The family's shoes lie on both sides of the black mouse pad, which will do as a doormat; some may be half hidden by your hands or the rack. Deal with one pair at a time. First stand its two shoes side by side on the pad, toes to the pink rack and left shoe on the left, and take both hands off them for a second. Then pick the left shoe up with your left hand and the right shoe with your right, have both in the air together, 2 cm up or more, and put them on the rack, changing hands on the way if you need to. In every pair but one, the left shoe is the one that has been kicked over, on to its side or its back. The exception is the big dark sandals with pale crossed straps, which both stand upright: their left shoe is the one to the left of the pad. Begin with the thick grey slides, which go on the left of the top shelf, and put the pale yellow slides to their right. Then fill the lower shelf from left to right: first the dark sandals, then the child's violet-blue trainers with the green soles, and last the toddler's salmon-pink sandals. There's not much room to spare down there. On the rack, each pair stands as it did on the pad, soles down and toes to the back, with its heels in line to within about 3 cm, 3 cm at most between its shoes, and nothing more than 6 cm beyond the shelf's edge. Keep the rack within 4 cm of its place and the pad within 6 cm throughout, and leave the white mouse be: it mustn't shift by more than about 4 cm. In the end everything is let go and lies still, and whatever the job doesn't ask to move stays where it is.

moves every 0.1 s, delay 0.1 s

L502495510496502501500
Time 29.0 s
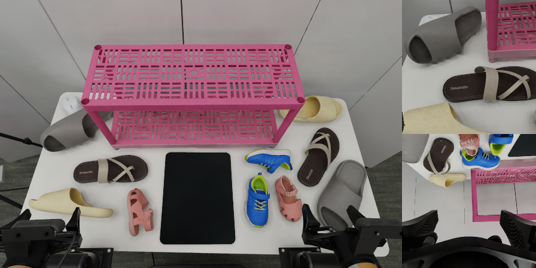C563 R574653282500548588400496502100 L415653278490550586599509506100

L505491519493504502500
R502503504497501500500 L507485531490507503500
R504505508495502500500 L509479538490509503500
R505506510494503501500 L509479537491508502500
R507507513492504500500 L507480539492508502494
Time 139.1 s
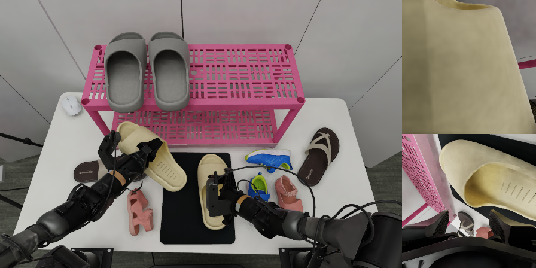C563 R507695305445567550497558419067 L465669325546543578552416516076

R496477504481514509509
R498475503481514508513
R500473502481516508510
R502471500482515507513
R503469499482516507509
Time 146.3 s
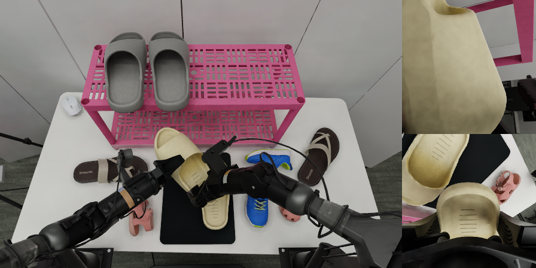C563 R499677301448584516431471433080 L482661309572524565533406499092

R502502500 L472477486506494496479
R500506499498502498490 L484464499510494492460
R496507499497504497490 L492469509508493493460
R494506499497504497490 L497475512506494494473
R489507497496506496490 L503469518508493493492
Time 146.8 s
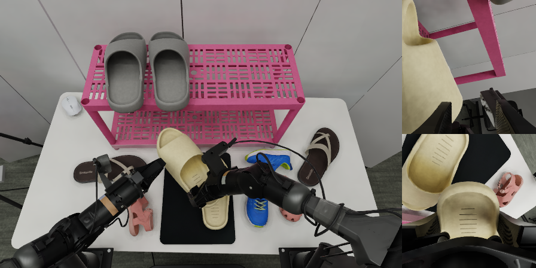C563 R499680300451586515428470437080 L475649308568511573526404490028

R486510495495508495490 L509468522509493493500
R486509495495508495490 L509474521508494494500
R484514491494511493490 L505488514504496497500
R481518488493513491490 L503500506
R478523484494516490490 L502504502
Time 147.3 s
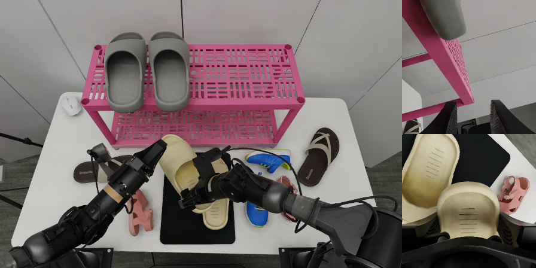C563 R494688296464593512416474452080 L477637314562495578518404479024

R478525482495518489490 L502505502
R477525481497519489490 L502506502
R478522483499519490490 L502506502
R484514489501514494490 L502505502
R487512494503512494490 L501503501
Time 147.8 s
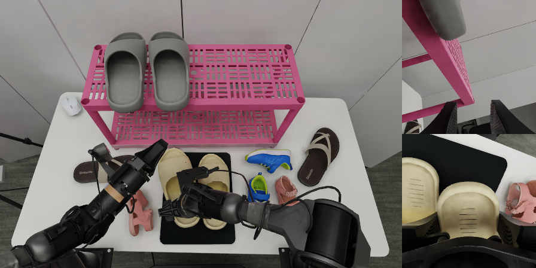C563 R486700289483598514404487477080 L477638315562495578518404480024

R489512497504512494490 L501502500
R490512499504512494490
R493507498503508496490
R496505500504506497490
R497504502504505497490
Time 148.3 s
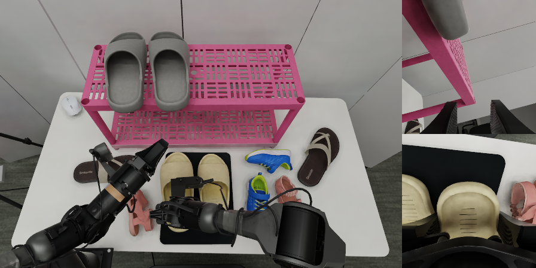C563 R483706288492598519401494490080 L478638315562496578518404481024

R498505503504505497490
R499505503503504497490
R499504502503504497490
R498504502503504497490
R498502502503503497490
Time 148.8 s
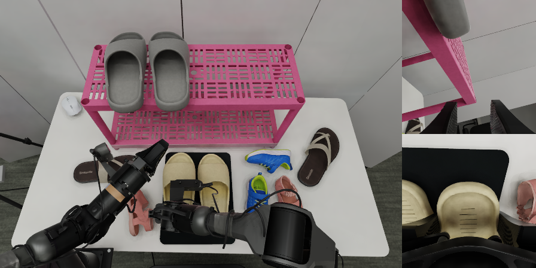C563 R483710289498597522400499498080 L478638315562496578518404481024

R499500501503501498490
R499497501
R499496501
R499496501
R499496501
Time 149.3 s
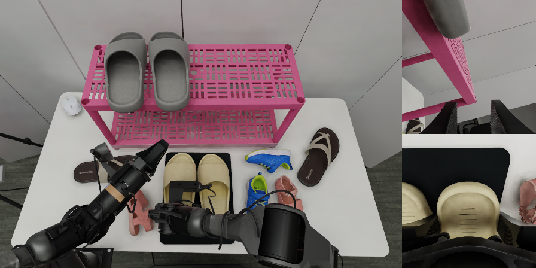C563 R483710289500597524400500499080 L478638315562496578519404481024

R499497500
R499498500
hold
hold
hold
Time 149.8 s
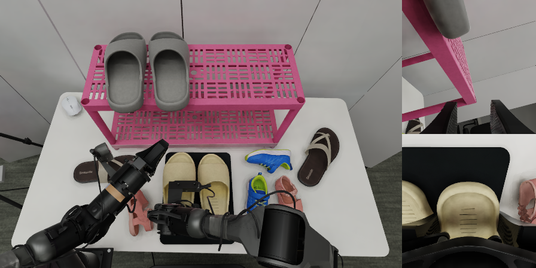C563 R483710289500597525400501499080 L478638315562496578519404481024

hold
R496507504498500500490 L499500500
R492514508497500500490
R493519506
R496520505
R497517503
R496514502
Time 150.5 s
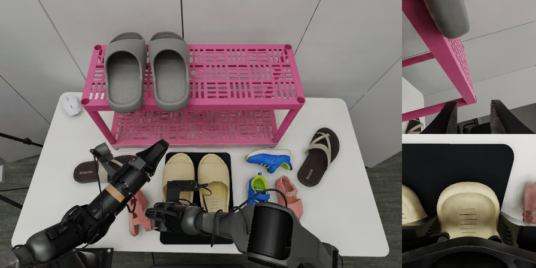C563 R482715290503597523400503498080 L478639315562497578519404481024

R497509502
R498506502
R499504502
R499504502
R499504502
R499504502
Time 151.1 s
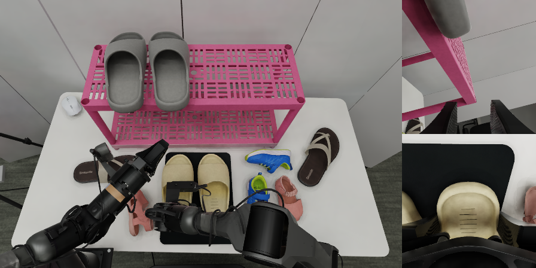C563 R481717290502597523400502498079 L478639315562497578518403481024

R500504502499501501520
R501504501499501500520
R502503500499500499516
R502502498
R501501498
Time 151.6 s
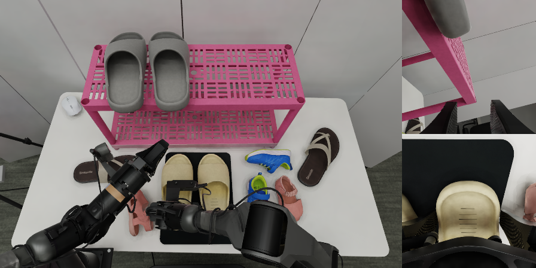C563 R480718291501597523400501499098 L478639315562497578518403481024

R501500498
hold
hold
hold
R500488497
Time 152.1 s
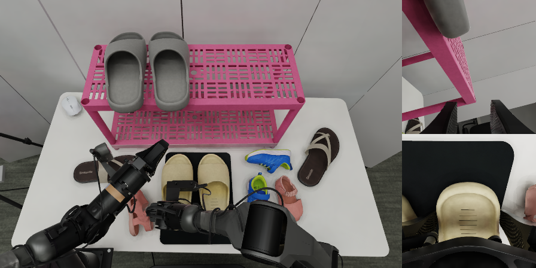C563 R481718291501598522400501498099 L478638315562496578518403481024

R500477494
R503463494500500501500
R504453495501500502500
R504457496
R512462503502499504492
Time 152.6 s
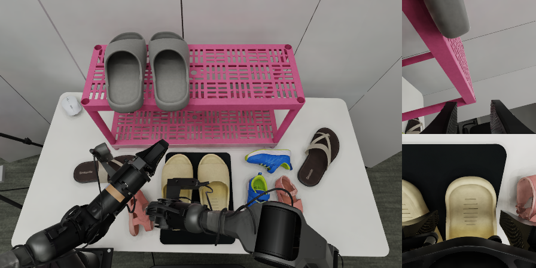C563 R482707290500598522400500499099 L478638315562496578518403481024

R519465511503498507492
R525466516503497508500
R527469522504498510482
R526471525505497511482
R527473525505497512492
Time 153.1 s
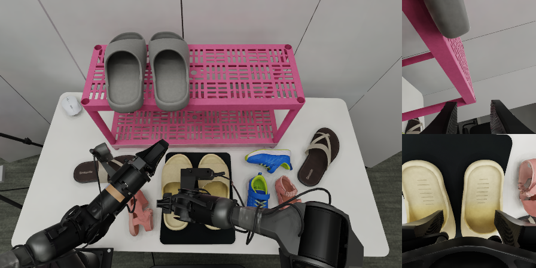C563 R491696294492597524400492497078 L478638315562496578518403481024

R518481517504497508500
R518482517505498509486 L502510498499499502500
R522481519505498510486 L503519495498499505500
R520482518505498509494 L503520496498498505500
R521481518506498509486 L504528494497497508500
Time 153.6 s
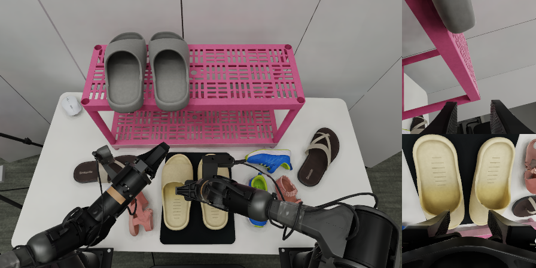C563 R501689302480593529402481493060 L478641314562499578521404482024

R523480519507498511486 L505535491496496510500
R521482517506499510494 L503533492497496509500
R520482516507499509490 L502535491496495511500
R520482515508499509490 L503537488496495512500
R521482515508499509495 L503539487496495513500
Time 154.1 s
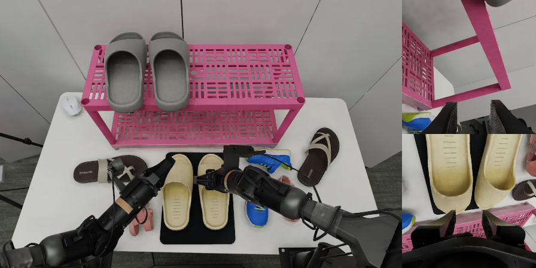C563 R510683309469588535405470490040 L481653309560511580533406488024

R520481515509500509500 L501540486496494514500
R520481515510500509500 L501540483496494515500
R519481514510501508500 L501539483496493515500
R518482513510501507500 L500539482496493515500
R517482511510501507500 L500537481497493515500
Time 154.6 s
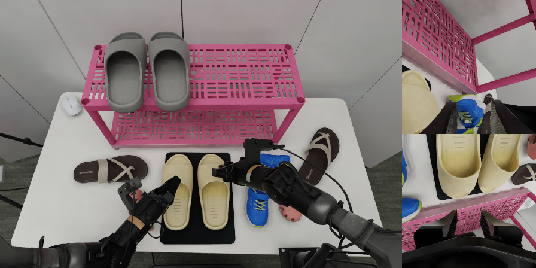C563 R519677315460581544408462487037 L482670301551527581551414497024

R516483510509501507500 L502533481497493514500
R515483510509502506500 L503533482497493514500
R513483509509502506500 L503534484498493514500
R512485508509502505500 L503532485498493513500
R509487506507502504500 L502523489499495510500
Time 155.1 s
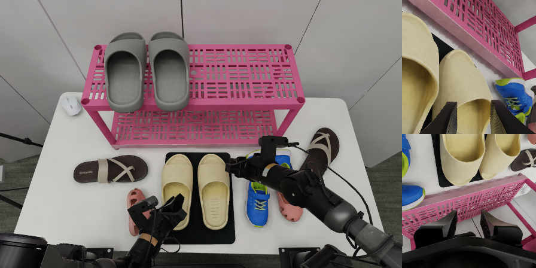C563 R525672318456573552411457485037 L484685293538541583567426506024

R507489505506502503500 L502518498500496507500
R506491505505502502500 L502516505501497505500
R506492505505502502500 L503514507500498504500
R505492504504502502500 L504512507
R504492503504502502500 L505511505
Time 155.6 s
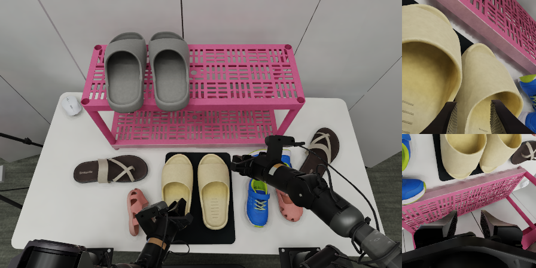C563 R528670319455569556412455484037 L485692293531545584573432510024

R504492503504501502500 L505511504500499502500
R504493503504501501500 L505510504
R504493503504501501500 L504510504
R504493503504502501500 L503509504499500502500
R504494503503501501500 L503507503
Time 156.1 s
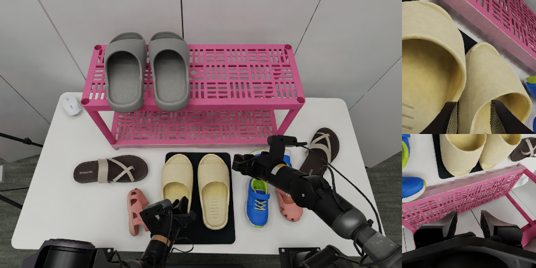C563 R528669319454568557413454484037 L486695295529545584574433510024

R503494503503501501500 L502505501
R502495502503501501500 L502504500
R501495501 L501503500
R501495502 L501503500
R501496501 L501503500
